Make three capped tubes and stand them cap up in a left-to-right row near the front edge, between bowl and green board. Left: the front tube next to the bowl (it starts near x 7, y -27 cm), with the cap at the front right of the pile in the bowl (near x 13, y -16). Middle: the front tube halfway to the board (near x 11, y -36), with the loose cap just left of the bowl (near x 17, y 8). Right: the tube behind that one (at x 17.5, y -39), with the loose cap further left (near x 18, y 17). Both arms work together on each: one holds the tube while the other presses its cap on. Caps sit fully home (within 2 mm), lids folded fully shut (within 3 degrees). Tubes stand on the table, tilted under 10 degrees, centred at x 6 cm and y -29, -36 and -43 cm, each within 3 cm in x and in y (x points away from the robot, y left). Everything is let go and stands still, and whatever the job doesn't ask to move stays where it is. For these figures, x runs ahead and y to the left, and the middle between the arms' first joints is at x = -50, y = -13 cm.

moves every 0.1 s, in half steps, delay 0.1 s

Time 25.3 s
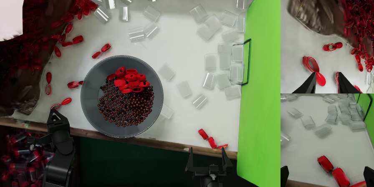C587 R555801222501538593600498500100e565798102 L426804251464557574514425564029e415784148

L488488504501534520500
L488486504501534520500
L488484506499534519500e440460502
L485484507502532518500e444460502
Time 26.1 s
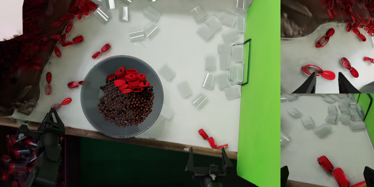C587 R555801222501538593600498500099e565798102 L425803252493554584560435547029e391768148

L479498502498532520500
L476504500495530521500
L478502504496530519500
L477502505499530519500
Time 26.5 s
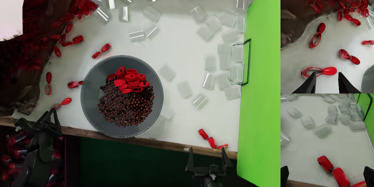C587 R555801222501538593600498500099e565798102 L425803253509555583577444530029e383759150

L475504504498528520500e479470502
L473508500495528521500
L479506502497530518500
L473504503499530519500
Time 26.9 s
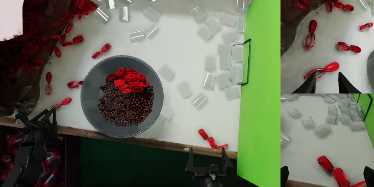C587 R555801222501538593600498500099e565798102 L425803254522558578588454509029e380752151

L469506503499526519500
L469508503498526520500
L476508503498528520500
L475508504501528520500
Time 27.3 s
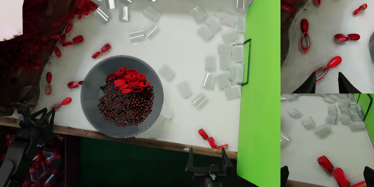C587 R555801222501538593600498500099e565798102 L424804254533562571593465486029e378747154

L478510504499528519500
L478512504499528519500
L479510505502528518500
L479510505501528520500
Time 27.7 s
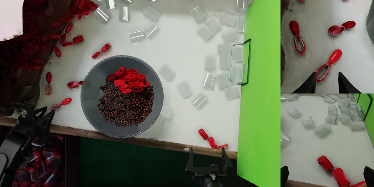C587 R555801222501538593600498500099e565798102 L423805254542566563590477463029e378742157

L485512504499528519500
L490510508503528517500e515494523
L499512509503530517500e522498528
L505514506501530513500
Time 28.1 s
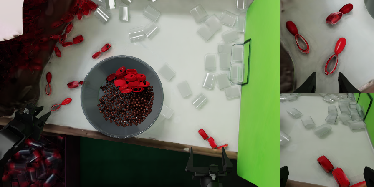C587 R555801222501538593600498500099e565798102 L420808253546572552581491442029e380739162

L501506513503530517500
L496506512503528517500
L500508507500514510500
L503506507
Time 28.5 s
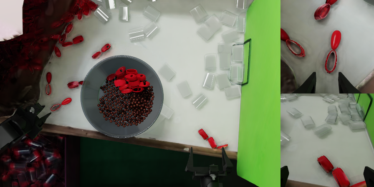C587 R555801222501538593600498500099e565798102 L420809253548576544567500426029e384736167

L509504501
L510502500
L510502500
L510502500
L510502500
L510502500
L510502500
L510502500
L510502500
L510502500
L510502500
L507502500
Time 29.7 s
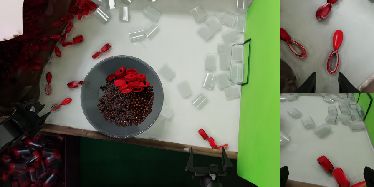C587 R555801222501538593600498500099e565798102 L420809254548576544567500426029e384736168

hold
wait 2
L506504499498502499505
L510508502498502499505
L511510505500502500505
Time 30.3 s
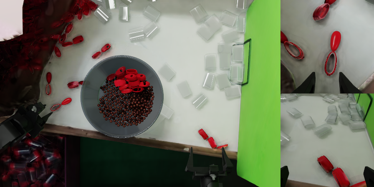C587 R555801222501538593600498500099e565798102 L421810254548577542567499425032e385737169

L508510506
L504510505
L504510505
L503508502
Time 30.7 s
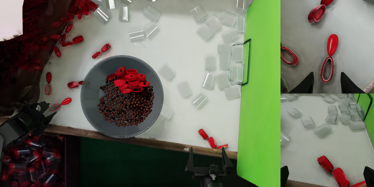C587 R555801222501538593600498500099e565798102 L424812254549576542566499424035e387738170

L502508501500502500500
L497510500
L494516498
L494514498
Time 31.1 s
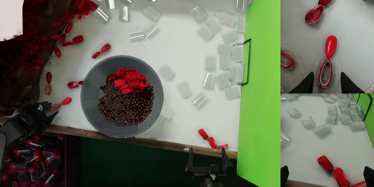C587 R555801222501538593600498500099e565798102 L425813255550576542565499424035e389738171

L494518498
L494520498
L495520497
L495522497
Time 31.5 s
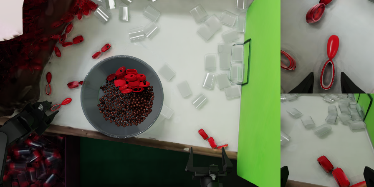C587 R555801222501538593600498500099e565798102 L425815256550576542565500424035e390739172

L495526494
L495526494
L493526493
L493518495
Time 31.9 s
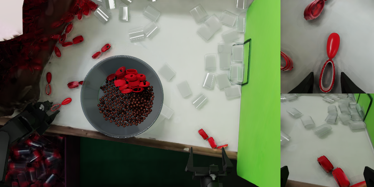C587 R555801222501538593600498500099e565798102 L425818256550575542565500424035e391740173

L495514494
L500500500500500500500
hold
L498500499
L500498497
L498496496
L496496495
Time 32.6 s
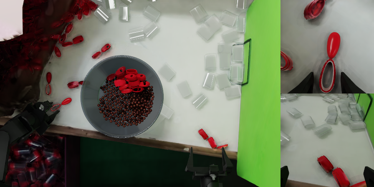C587 R555801222501538593600498500099e565798102 L425818256550575542565500424035e392740173

L496494495
L496496495
L492496494
L489498495
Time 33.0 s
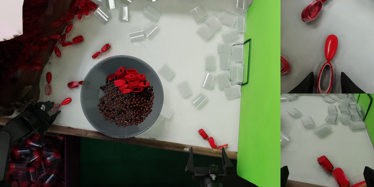C587 R555801222501538593600498500099e565798102 L426817256550575542564500423035e392740173

L489498495
L486498495
L486500495
R493476500509500491485 L479496495
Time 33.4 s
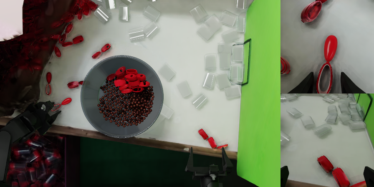C587 R555801222501538593600498500099e565798102 L426817256551575542564500423035e392740173

R486452500515502482485 L471492496
R477436501520500482478 L468492497500496503494
R470436504522498483486 L462496498500494503494
R479442505521498481478 L472496498502496501480
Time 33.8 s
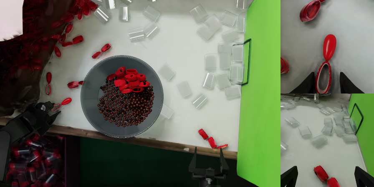C587 R555792223507527596599485497071e564798102 L426817255551575542564500423031e391740173

R477446505520498482486 L484498498500498500483
R478448507518498481478 L490498498500498500492
R479448509519498479485 L488500499500498500495
R480450511521498478478 L490498498500498500495
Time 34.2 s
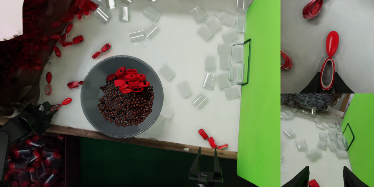C587 R553783223511514598595470494040e564798103 L425817255550576542564500423018e391740173

R479456512518496481486 L488498499500498500495
R481460513518498481492 L482484497503498500505
R482460515521498478500 L473470496
R478468517518496478500 L471446489
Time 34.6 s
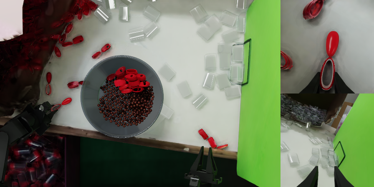C587 R550774225512497599590457488020e564798106 L425817255550576542564500423018e390739172

R480478518515496479500 L468432487505500503500
R485484518514496480500 L481414492511504505500
R486488517513498482500 L495406497512508504500
R487492515509498484500 L504410498512508501500
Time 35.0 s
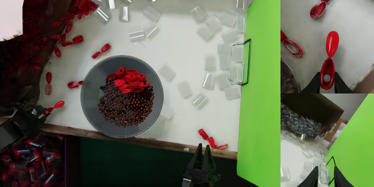C587 R547768228509484598583447484020e566798110 L420807252547577542563503423018e382734167

R484492516508496486500 L504414498510506502500
R487488515512498484500 L497416493511508505500
R487492518510498485500 L498408496513508506500
R488500514504496491500 L494432501509504504500e479486478
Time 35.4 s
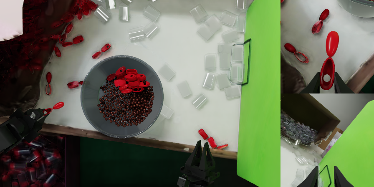C587 R545766230506475597577440479020e566798113 L422793251547577544559510420018e378729163

R488498514506498487500 L506436499510506502500e484490481
R487494515512498484500 L512434496511506505500
R485496518509496487500 L516434492510508507500
R485498518509496484500 L524428500511510508500
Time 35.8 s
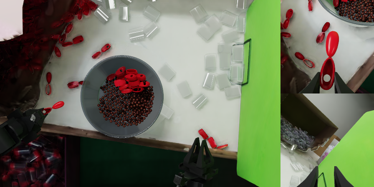C587 R544764232503468595572435476020e567797116 L425781251547576546555516418018e375726162

R485498518511496481500 L535432503511510508500
R486500520509496484500 L540442502513512506500
R486500520509498484500 L553454501511514508500
R486498520511498481500 L568462504510514510500
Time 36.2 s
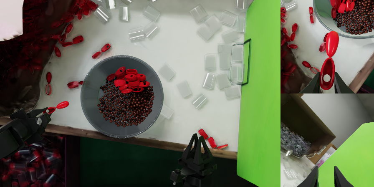C587 R542763235498461592565430472020e568797120 L431771252544576548549524416018e375723163

R485500521509496484500 L578464504510516507500
R489500519508496486500 L580466505510516507500
R487500518509498484500 L573472507510512507500e528510530
R485500518510498482500 L577472508510514507500e533510533
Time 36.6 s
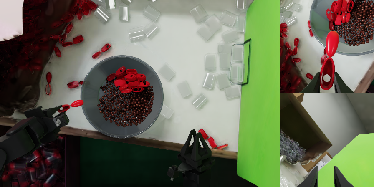C587 R540761237492454588558426467020e569796124 L443766254543576548540532414018e380722168

R488502514505498489500 L561476504507510500500
R491502513505498489500 L554478504508510503500
R488498514510496485500 L556474508510510507500
R488498521509496484500 L576468510510512507500
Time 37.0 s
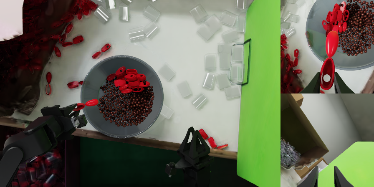C587 R538761239487449585552424462020e570795127 L454764255543576549533537413018e385724173

R491502516505498489500 L561474504508510503500
R491500513505498489500 L554480504507510505500
R486500517509498484500 L553482508509510509500
R486496520512498484500 L574472513509512509500
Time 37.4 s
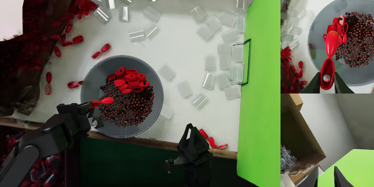C587 R536760242482445582546422458020e570794131 L466759257543575550526542413018e391723179

R491500516505498489500 L552478510505508503500
R491502513504496488500 L541484512507506505500
R488498514508496486500 L537486517508506510500
R488492521510498482500 L565478516507510507500
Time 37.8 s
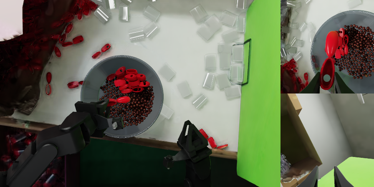C587 R535759244477442578541421454020e571793135 L478756258543575550518547414018e399721184

R488496516505498489500 L555478509507508505500e542500524
R492498514505498489500 L545484509507506505500e538502519
R490498515508496486500 L546484515505506503500
R488492521508496481500 L562480517505508506500
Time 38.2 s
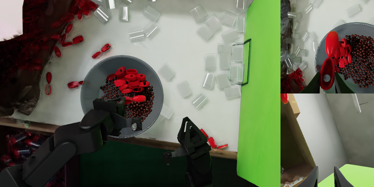C587 R533757246471440574535421450020e572791139 L489753260543575550509552415018e408719190

R491494516506498487500 L550476513507506505500
R492496514505498489500 L544478511507506505500
R488498514505496486500 L534490514507504507500
R490492515506496487500 L540488516505504506500
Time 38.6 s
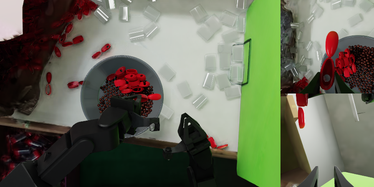C587 R531756249465439571529421446020e573789143 L500750262542575551503555417018e416716194

R494492513505498489500 L543484508505508503500
R493498510504498491500 L529486511505504503500
R494502505502498494500 L506492512
R492498511 L497496508
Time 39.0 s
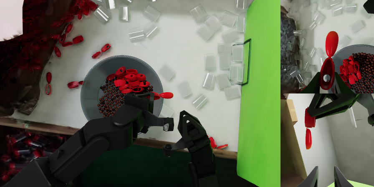C587 R530754250461438568526422443020e573787147 L508748262543574551498558418018e423714196

R488494514 L494498505
R489494512 L494496505
R489494512 L494496505
R488496511 L494496505
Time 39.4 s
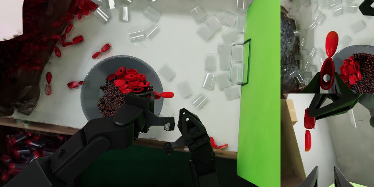C587 R530753252460438568525422443020e573787148 L508748263543574551498558418018e424714196

R486494510 L494496505
R486492510 L494496505
R485494511 L495498504
R486494510 L495500504
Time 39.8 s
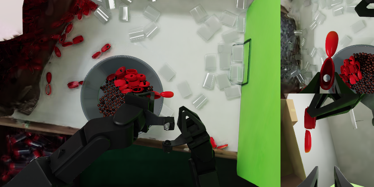C587 R530751253460438568525422443020e573786150 L508747263543574552498558418018e424713196

R487498505 L496500502
R488500504 L496500502
R489502502
R490502503
R489502502
R490502503
R489500502
R489500502
R489500502
R489500502
R489500502
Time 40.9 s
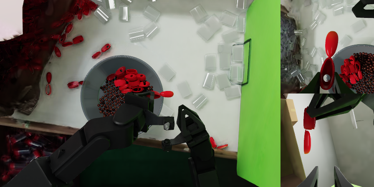C587 R529751254460438568525421443020e573786151 L508747263543574552498558419018e424713196

R493500503
hold
hold
hold
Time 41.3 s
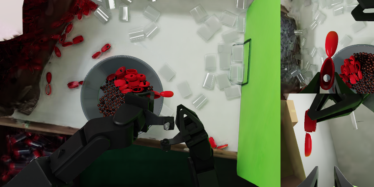C587 R528751254459439568525421443020e572785151 L508747263543574552498558419018e424713196

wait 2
R491492509499498502500
R483484520498494503500
R480476525499494504500
R483476525499496504500
R488494521498496503506
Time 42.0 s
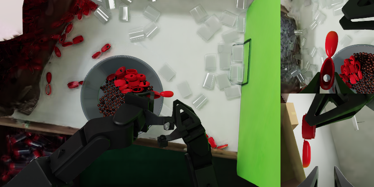C587 R525748258458439567527421445020e570784155 L508747263543574552498558419018e424713196

R489508519499496502506
R489520519499500502512
R486526520499500502510
R480520515497500500511
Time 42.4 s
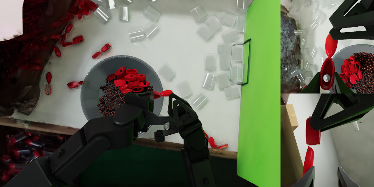C587 R522748262457438566529422445032e568782159 L508747263543574552498558419018e424713196

R479512512496502502507
R476496503499500502505
R474490499
R483488496
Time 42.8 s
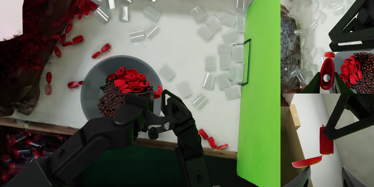C587 R518751264458439568529420447041e564782161 L508747263543574552498558419018e424713196

R486486495
R485484494
R480482493
R485482494
